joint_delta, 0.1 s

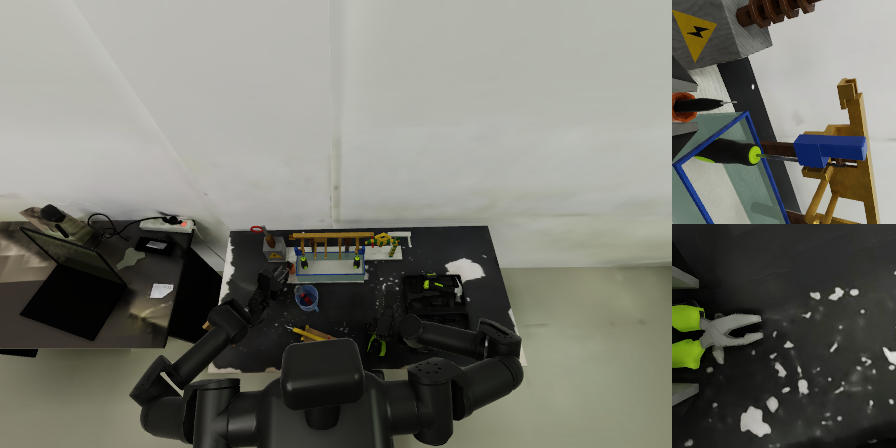R joints -31 -63 80 -123 -128 1 -68, 225 -207 20, 0 0 -100, -36 -93 0, 70. L joints -9 54 -41 -114 46 17 16, 461 154 126, 78 -41 -47, -48 -87 -4, 23. Camera 44 -28 1300, 46 -3 -89, -6 -100 0

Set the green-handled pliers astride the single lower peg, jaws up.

R503508505513508503508499 L500500500500500500500501
